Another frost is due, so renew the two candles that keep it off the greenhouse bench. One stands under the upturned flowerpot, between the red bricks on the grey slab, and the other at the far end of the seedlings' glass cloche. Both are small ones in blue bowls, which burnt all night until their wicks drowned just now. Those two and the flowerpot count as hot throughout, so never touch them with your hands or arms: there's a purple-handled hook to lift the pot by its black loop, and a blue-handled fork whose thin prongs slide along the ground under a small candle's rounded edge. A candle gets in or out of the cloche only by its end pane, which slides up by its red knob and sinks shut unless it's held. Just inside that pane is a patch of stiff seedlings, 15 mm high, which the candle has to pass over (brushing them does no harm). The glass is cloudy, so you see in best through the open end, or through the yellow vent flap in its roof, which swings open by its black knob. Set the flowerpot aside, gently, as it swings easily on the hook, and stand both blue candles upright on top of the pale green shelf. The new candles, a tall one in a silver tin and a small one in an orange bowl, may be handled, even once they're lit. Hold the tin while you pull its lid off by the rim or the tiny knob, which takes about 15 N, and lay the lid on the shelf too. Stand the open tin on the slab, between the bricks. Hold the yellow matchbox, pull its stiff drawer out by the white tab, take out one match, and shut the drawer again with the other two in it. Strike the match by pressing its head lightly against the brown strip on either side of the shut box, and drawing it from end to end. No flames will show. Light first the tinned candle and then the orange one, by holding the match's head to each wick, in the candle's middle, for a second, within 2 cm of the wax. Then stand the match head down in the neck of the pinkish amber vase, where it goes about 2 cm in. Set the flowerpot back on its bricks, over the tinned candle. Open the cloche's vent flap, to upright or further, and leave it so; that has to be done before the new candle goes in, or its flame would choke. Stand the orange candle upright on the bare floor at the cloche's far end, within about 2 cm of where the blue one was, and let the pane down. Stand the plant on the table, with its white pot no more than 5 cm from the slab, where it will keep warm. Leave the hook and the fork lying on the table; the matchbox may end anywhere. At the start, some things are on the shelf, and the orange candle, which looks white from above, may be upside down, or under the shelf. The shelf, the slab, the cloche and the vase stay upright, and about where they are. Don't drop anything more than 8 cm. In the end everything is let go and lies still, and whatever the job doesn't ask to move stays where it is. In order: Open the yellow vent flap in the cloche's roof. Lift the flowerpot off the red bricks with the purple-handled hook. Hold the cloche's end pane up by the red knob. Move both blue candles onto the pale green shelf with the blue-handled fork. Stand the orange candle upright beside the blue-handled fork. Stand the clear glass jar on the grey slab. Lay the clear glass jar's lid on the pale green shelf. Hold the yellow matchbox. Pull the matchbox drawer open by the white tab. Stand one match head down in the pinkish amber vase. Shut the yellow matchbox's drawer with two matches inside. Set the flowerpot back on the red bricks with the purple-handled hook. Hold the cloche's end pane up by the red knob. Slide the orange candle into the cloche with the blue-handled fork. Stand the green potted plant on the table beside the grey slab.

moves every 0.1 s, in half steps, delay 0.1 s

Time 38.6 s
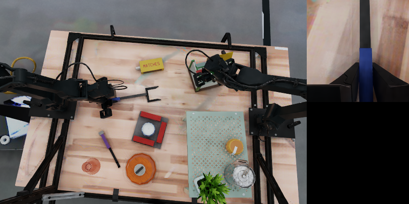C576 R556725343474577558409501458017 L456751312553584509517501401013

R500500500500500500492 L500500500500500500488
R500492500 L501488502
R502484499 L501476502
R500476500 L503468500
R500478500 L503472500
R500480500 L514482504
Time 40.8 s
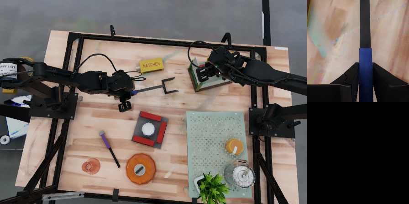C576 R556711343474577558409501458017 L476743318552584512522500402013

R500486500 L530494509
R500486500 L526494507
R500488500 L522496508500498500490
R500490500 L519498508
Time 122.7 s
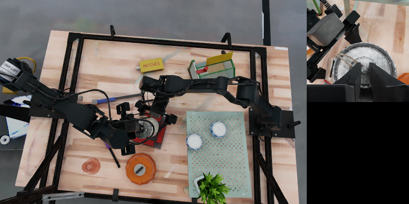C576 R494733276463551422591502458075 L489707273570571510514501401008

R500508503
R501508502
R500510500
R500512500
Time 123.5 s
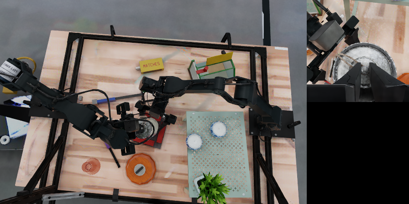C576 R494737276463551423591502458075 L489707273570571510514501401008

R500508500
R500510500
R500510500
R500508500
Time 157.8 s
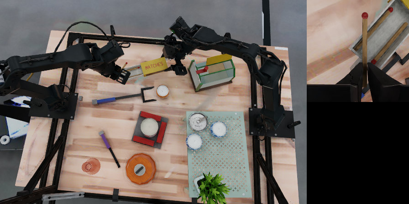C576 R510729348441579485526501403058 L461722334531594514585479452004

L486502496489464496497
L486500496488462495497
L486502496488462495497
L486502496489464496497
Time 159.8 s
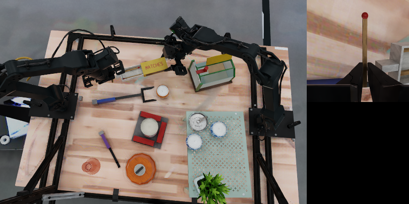C576 R510729348441579485526501403058 L454730332526595515592471525004

L500508500
hold
hold
hold
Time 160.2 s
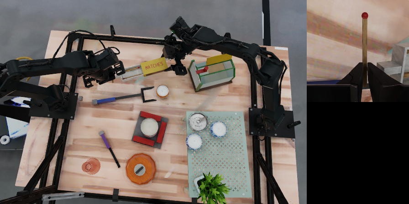C576 R510729348441579485526501403058 L454731332526595515592471525004

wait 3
L519498505
L536498512
L552494516
L558496517
L561496517
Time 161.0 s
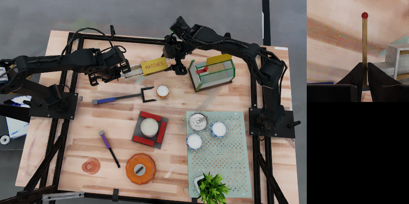C576 R510729349441579485526501403058 L461731334525596515593472525004

L561496517500498497497
L539496509
L532496507
L533496509
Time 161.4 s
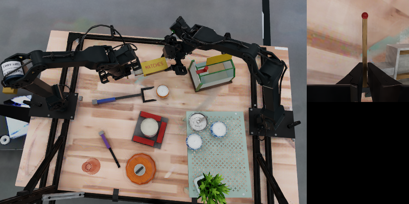C576 R510729348441579485526501403058 L471731337525596515592471526004

L536498509
L524498507
L519498505
L519498505
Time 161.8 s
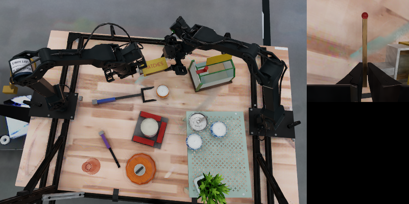C576 R510729349441579485526501403058 L476731338525595516592471526004

L518496506
L514498504
L513498503
L513498503
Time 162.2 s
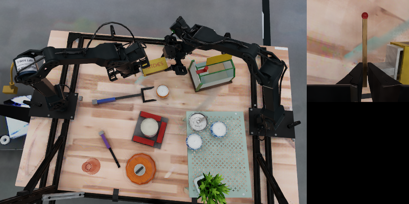C576 R510729349441579485526501403058 L479731339525596515592471526004

L513498503
L511498504
L510498502
L506498501
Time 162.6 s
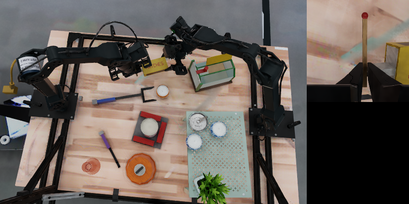C576 R510729349442580485525501403058 L481731340524596515592472526004

L506496501
L504496499
L504496499
L504496499
L506496501
L503496500
hold
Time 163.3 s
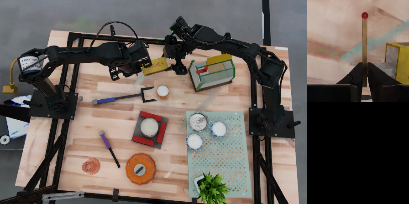C576 R510729349442580485525501403058 L481731340524596516593473526004

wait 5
L490496498
L481492495
L478492495
R503504503 L482488497
L488480495
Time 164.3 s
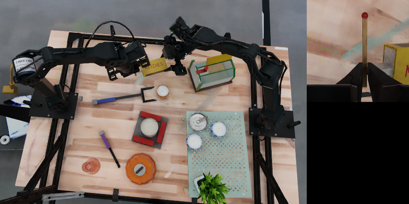C576 R509729348441579485526501404058 L479729339526595516592470526004

L492472496
L492472496
L490474498
L493484498
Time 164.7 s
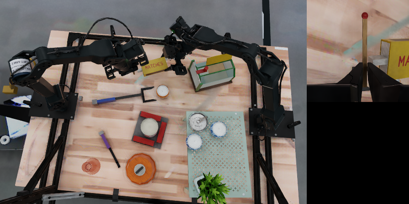C576 R510729349441579485526501403058 L478723339526595516592470526004

R500500500503500500490 L501488492497502497497
R500498500506498501490 L509486485496504495497
R501500502507498499490 L510482484496502495497
R498498501508498501490 L512482483493502495497
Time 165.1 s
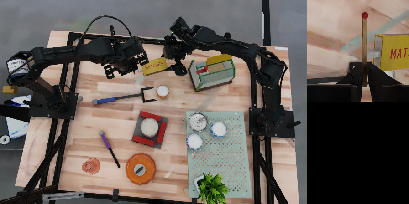C576 R510729349441580486526503404058 L479719337529595514591468525004

R500500500506498501490 L512482483493502495497
R500500500506498501490 L513480484493502495497
R500498500506500501490 L508484488
R501498502508500501490 L511488485496502495497
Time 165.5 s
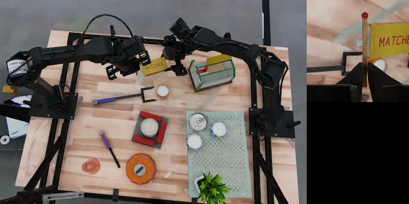C576 R510729349441580489528507404058 L482715334533594511590465525004

R500498500510498500490 L513490481495502494497
R500498500510498500490 L515488480492502494497
R500500500511498501490 L518488480492504494497
R500500500511498501490 L518488480494504492497
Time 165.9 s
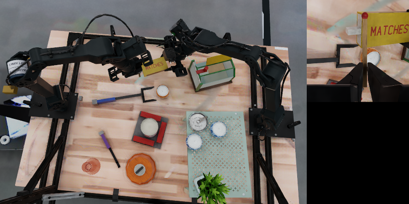C576 R510729349441580493529513405058 L485712331538592507589462525004

R500498500511498501490 L515490480493502495497
R500496500510498500490 L516488482493502495497
R501498502506498501490 L511492488496500495497
R500500500508498501490 L512494490496502495497
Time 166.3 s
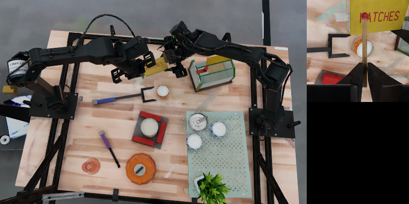C576 R510729349441581498531520407058 L490709327543590502587458525004

R500500500513496500490 L515494487495502497497
R499498498516496500490 L521490485493502495497
R500496500516496500490 L523492484493502495497
R500500500514498501490 L521492485495502494497
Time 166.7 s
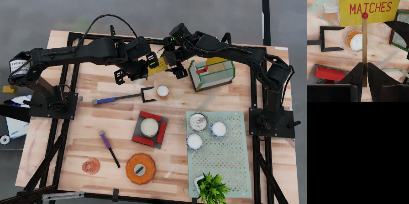C576 R510729349441580503533527410058 L493707325546589499586455526004

R500500500510498502490 L514496491
R500498497514496501490 L514504499
R500498497518496500490 L518508503
R499498498520496499490 L518510506
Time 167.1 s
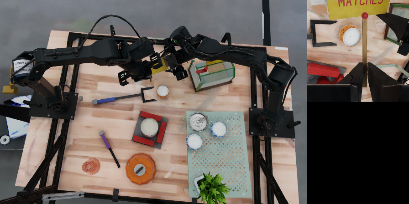C576 R510728349440579508535536413058 L497707324549587498585453525004

R500498500517498502490 L516510507
R499498498524494501490 L508506504
R499496498533492502490 L500506500
R497494500538492502490 L497504500
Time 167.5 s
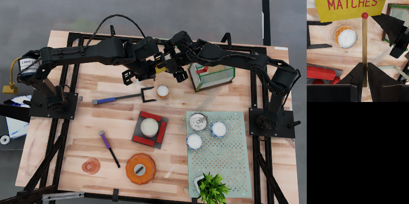C576 R509728348439577518538549421058 L500708325549587498585453526004

R498494501538492502490 L496504498
R500492500538492502490 L497504500
R499494498537492501490 L497504500
R500494500537494501490 L497504500
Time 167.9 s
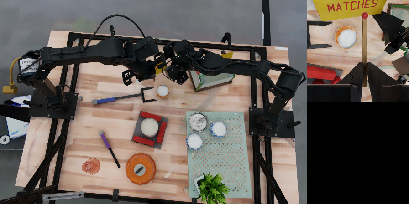C576 R509727348435568535542570442058 L500708325548587498585454526004

R500492500540492501490
R500494500540492501490
R499492498538492502490
R498492494537492501490
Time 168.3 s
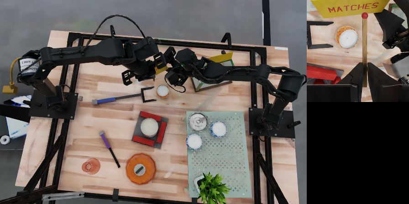C576 R509726348433558545545581463058 L500708325548588498585454526004

R498494494537494501490
R498494494534494503490
R498496491528494503490
R496496493524494501490
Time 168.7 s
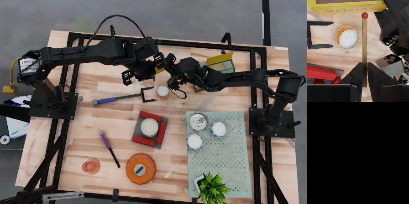C576 R508725347428543554545589488058 L500708325548588498585454526004

R496496493520496499490
R498498491517496499490
R498498491516496500490
R496496493515498503490
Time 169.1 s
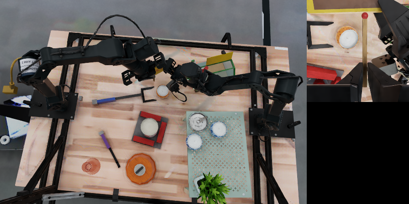C576 R507724346427537557545589499058 L500708325548588498585454526004

R498498491514498501490
R499498493513498500490
R498500491513498500490
R496500493511498501490
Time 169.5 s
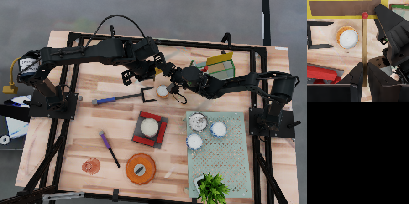C576 R506724344425531559544589510058 L500708325548588498585454526004

R498498491510498500490
R499498496
hold
hold
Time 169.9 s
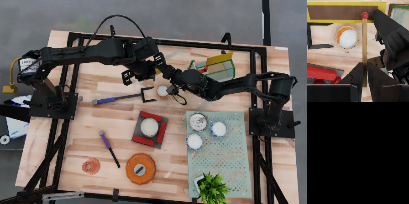C576 R506723343424528559545588515058 L500708325548588498585454526004

hold
hold
hold
hold
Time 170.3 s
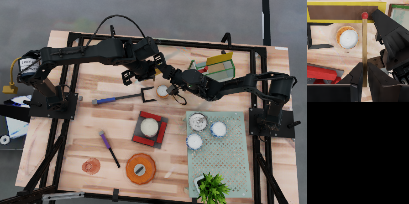C576 R506723343424528559544588515058 L500708325548588498585454526004

L505504503497502500497
L512508505496506498497
L515514506
L514516504
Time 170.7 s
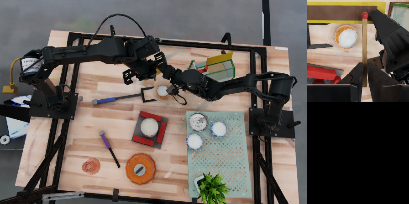C576 R506723343424528559544588515058 L501709325549587494585454525004

L503514500
L496510498
L471522490
L450536484
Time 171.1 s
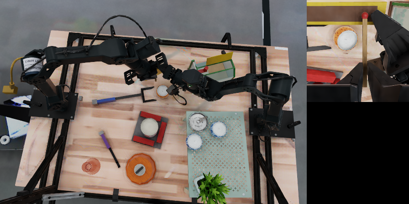C576 R506724343425529559545588514058 L500712325549587495585454525004

L459530487
L459528487
L452530485
L452534485
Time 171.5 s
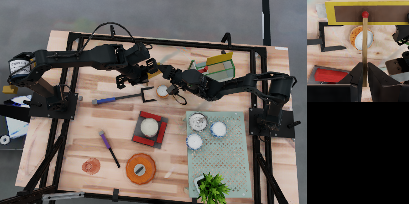C576 R506724343425529559545588514058 L490718322549587494585454524004

L460528486
L475516492
L487508497
L496502498
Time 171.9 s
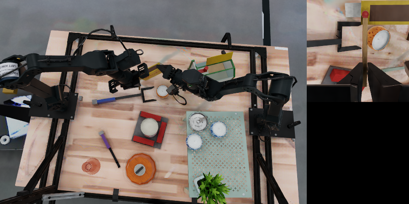C576 R506724343425529559545588514058 L484722320549587494585454524004

L481478495
L463456489
L474466493
L493490498
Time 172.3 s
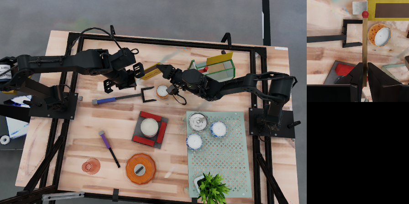C576 R506723343424528559544588515058 L480717319549587494585454524004

hold
hold
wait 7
R500504503493500501490 L503496487493504501497
R498510504484502500490 L505492478487508500497
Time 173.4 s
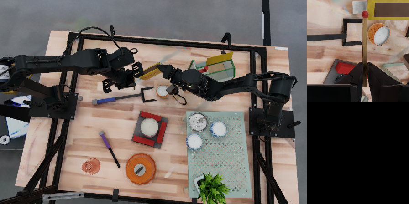C576 R506724343425529559545588514058 L480716318549587494585454525004

R498506504487502500490 L505492478489508499497
R498504504487502500490 L504494476489508499497
R498506504484504500490 L504494473487510500497
R498506504482504500490 L506492469484512500497
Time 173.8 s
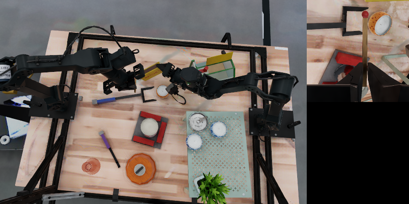C576 R506725344426535558545589503058 L481714313548586483586456524004

R498508504482502500490 L506492469484512500497
R498504504487502500490 L503494479489508499497
R498504504487502500490 L503494479490508498497
R498506504486502499490 L507496474489510499497
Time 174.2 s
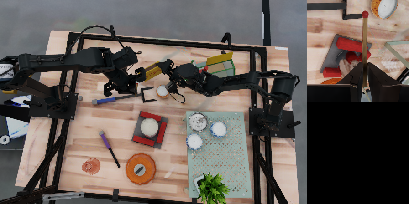C576 R506727345428541555545589493058 L482713309548584473588458523004

R498506504483502498490 L507492471486510499497
R499508506482504500490 L506492469486510499497
R498504504487502500490 L504494476489508499497
R500506503487502500490 L505496478489508499497
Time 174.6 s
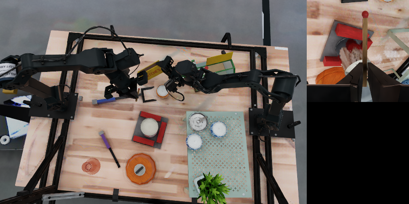C576 R506728346429548552545587481058 L483712303546580462589459521004

R499506506484504500490 L506494472486510499497
R499508506483504498490 L506494469484512500497
R499506506482502500490 L506492469486512499497
R500508503486502499490 L504494476489508499497
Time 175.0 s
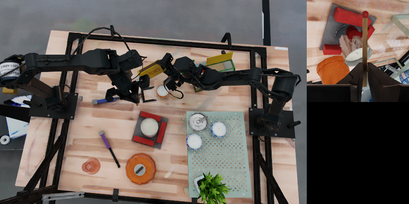C576 R506729347431554548546584471058 L484711298543575451590461519004

R498506504487502500490 L505496475489508499497
R498508504486502499490 L507494474489510499497
R499508506483504498490 L507494471486510499497
R499508506482504500490 L506494469486510499497
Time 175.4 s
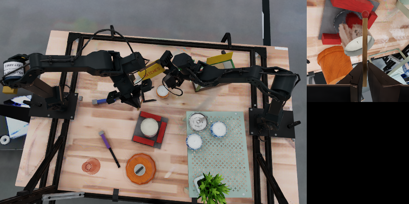C576 R506730348433559544546580462058 L485710292541571442591462517004

R498506504484502500490 L505496475489508499497
R500508503486502499490 L507496474489508499497
R500508503486502499490 L507498471486510499497
R500508503484502500490 L506496469486510499497
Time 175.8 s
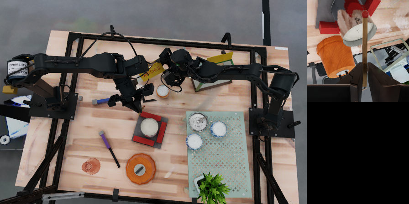C576 R505732348434563540545576454058 L486709288538566435591462515004

R499506506484502500490 L507494471486510499497
R499506506484504500490 L507496474487508500497
R498508504484504500490 L506500472487508500497
R498506504484502500490 L507502471487510497497
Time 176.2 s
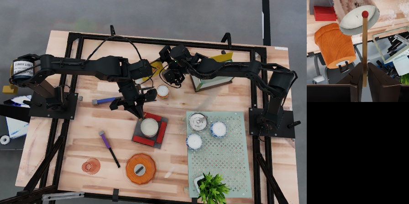C576 R505733349435567535544571445058 L488709282534559427592463513004

R498508504483502498490 L507502471487510497497
R498508504483502498490 L507502471486510499497
R500506503486502499490 L507500474489508499497
R499508506482504500490 L506510479492506499497
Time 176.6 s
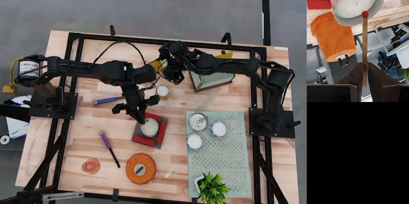C576 R505735350436572527543563435058 L489709276530551419592463511004

R499510506476506499490 L507520484494504499497
R499510508475506498490 L503526485493504501497
R499512508475504498490 L501526492
R501512507473504499490 L500528497
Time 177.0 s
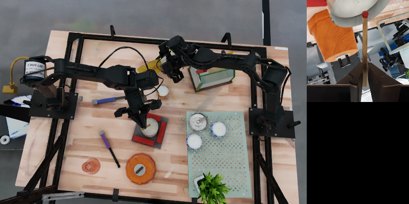C576 R505736351438576518541551424058 L490713273528548417593464510004

R499512506474504500490 L500528500
R499514508470506499490 L500516500
R498514510465506498490
R499514508462506498490
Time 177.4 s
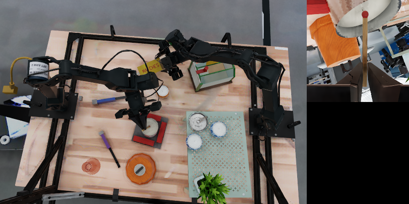C576 R505739353439579504538533414058 L490717273528548417593464510004

R500516510462508498490
R498516510465508498490
R499514508466506500490
R499510506479504499490
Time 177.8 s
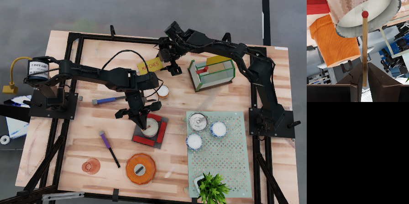C576 R505742355440579490533513407058 L490717273528548417593464510004

R500510503489502499490
R498514501
R498514501
R500514500
